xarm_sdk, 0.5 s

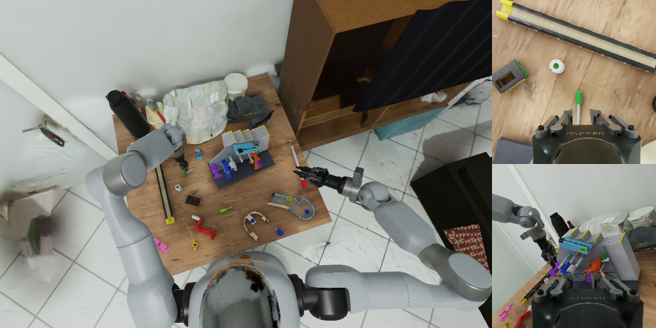R 428 -244 240, 50 83 -26, 69 -56 -46, 28. L 539 251 67, -4 5 -100, 82 57 0, 28. Camera 78 -21 1264, 36 -2 -93, -8 -100 -1
right.set_servo_cartesian([428.1, -244.3, 240.5, -119.4, -58.3, -5.5])
right.set_gripper_position(234)
left.set_servo_cartesian([539.2, 250.8, 67.0, -179.8, -3.4, 124.7])
left.set_gripper_position(233)

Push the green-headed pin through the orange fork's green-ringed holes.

right.set_servo_cartesian([428.1, -244.3, 240.5, -119.3, -58.3, -5.6])
right.set_gripper_position(238)
left.set_servo_cartesian([532.4, 250.0, 57.8, -179.8, -4.4, 122.5])
left.set_gripper_position(234)
